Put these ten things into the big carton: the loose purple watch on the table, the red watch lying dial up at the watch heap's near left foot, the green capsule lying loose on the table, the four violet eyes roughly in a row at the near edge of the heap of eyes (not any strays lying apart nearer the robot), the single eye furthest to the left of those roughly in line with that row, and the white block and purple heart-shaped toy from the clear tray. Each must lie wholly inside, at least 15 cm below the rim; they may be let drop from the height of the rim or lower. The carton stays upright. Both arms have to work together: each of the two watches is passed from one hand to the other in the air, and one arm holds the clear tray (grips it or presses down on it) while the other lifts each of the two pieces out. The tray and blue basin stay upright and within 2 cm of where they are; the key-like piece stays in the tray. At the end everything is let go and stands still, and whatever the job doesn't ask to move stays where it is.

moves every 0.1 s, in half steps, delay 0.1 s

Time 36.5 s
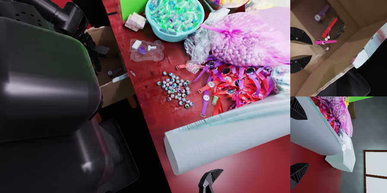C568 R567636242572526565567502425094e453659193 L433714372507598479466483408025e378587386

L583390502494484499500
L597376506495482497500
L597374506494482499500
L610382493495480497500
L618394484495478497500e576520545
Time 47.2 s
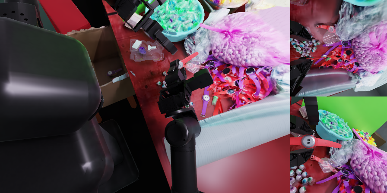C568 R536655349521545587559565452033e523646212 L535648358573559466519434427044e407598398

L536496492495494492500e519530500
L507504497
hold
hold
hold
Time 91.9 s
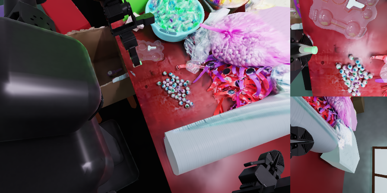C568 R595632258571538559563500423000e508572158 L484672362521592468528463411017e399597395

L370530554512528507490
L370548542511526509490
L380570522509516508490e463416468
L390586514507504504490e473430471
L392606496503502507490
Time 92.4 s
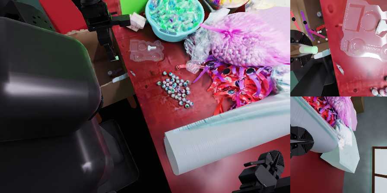C568 R595632258571538559563500423000e508572158 L458683374513596476514474404017e388578390

L401616488502500508490
L411616485503498507490
L414614487503498507490
L429588489
L448566489500498504490
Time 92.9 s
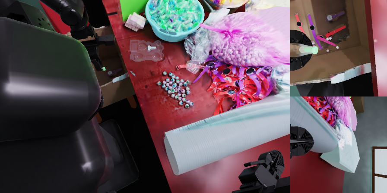C568 R595632258571538559563500423000e508572158 L435713374509598481514480403017e387579390

L474532493499500502514
L489512491499500502513
L500502496500500500511
L501500494498500499505
L500500493
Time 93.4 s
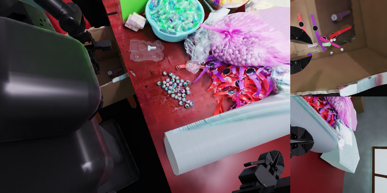C568 R595632258571538559563500423000e508572158 L432717374508598482515481403028e387582391

L500500493
hold
hold
hold
hold
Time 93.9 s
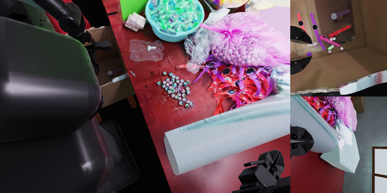C568 R595632258571538559563500423000e508572158 L432717373508598481514480403028e387581390

hold
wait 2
R500500500500500500540 L492480502500500500505
R500500500500500500540 L482460506500500500505
R500500500500500500533 L468426513500500500515
R500500500500500500515 L461404514500500500513
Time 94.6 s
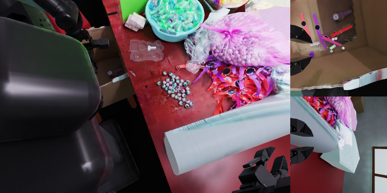C568 R595632258571538559563500423035e508572158 L428709373508598480515479403034e385572386

R500500500500500500505 L455394519503500499520
L457394516503500499515
L465416514503500499515
L478440510503500499509e502436447
L490470505500500500505e506466475
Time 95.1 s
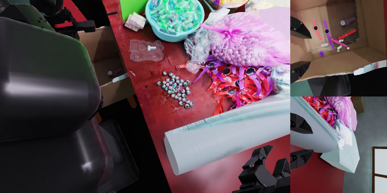C568 R595632258571538559563500423039e508572158 L419686377508598481515480403058e382551373

L495490504
hold
hold
hold
hold
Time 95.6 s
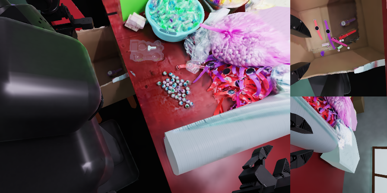C568 R595632258571538559563500423039e508572158 L418685377508598481515479403059e382547371

hold
hold
hold
hold
hold
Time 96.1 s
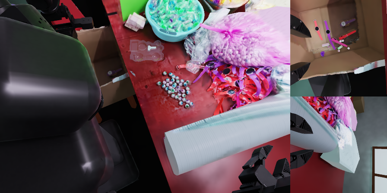C568 R595632258571538559563500423039e508572158 L418685377508598481515480403059e382547371

hold
hold
hold
hold
hold
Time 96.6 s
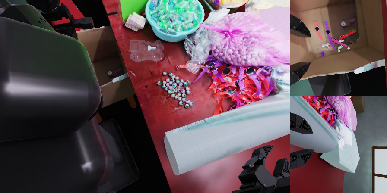C568 R595632258571538559563500423039e508572158 L418685377508598481515480403059e382547371

done
